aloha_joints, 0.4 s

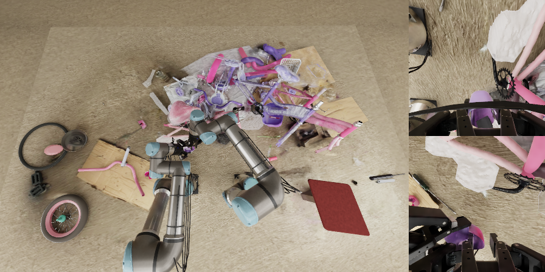R joints 119 -86 97 -83 -73 184, 273 163 249, -40 11 -91, 33 -91 -25, 32. L joints 87 -128 138 -109 -124 75, 257 202 235, 10 -56 -82, 98 18 0, 44. Camera 94 113 1248, 25 -3 -97, -3 -100 2
[1.522, -2.228, 2.405, -1.901, -2.160, 1.303, 0.50, 2.069, -1.508, 1.698, -1.444, -1.274, 3.208, 0.36]

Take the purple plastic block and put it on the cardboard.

[1.522, -2.228, 2.405, -1.901, -2.160, 1.303, 0.05, 2.049, -1.500, 1.609, -1.357, -1.282, 3.186, 0.62]
